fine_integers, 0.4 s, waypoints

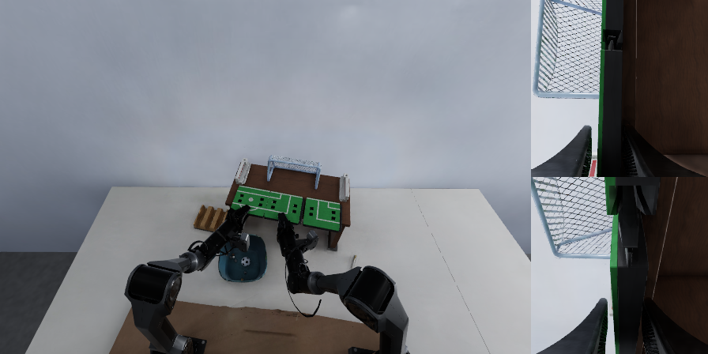R 393 0 222, 97 25 0, 0 0 -100, 22. L 415 127 222, 83 -55 0, 0 1 -100, 22. Camera -93 33 987, 66 4 -75, 7 -100 1
39279,19,22155,-13161,10221,-10258,2178,41488,12714,22233,-8667,16266,-16199,2208

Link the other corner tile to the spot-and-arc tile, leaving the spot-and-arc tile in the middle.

38403,1095,22180,-13328,9963,-9975,5390,41630,13177,22202,-8843,16141,-16064,5422
